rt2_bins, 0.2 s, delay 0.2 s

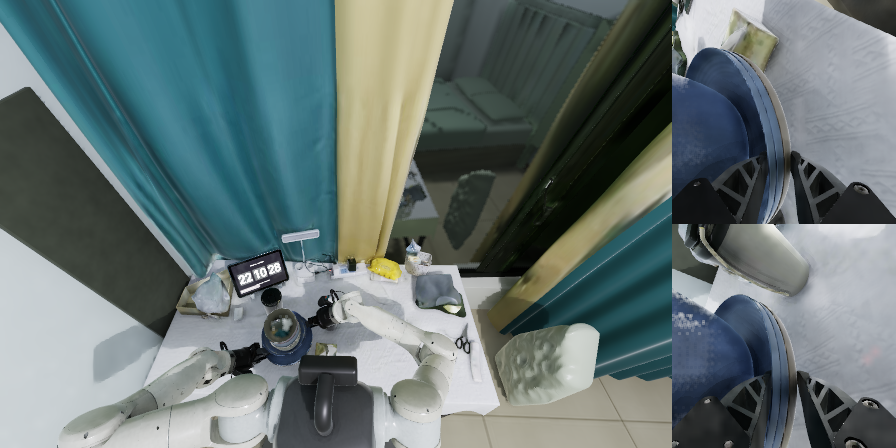R 328 116 107, -6 76 -65, 44 -56 -70, 20. L 216 264 109, 35 -57 -74, -47 58 -66, 16. Camera -79 -28 1219, 66 3 -75, 3 -100 -1

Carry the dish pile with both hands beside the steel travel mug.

0 127 136 125 128 128 132 255 124 134 124 127 127 133 255
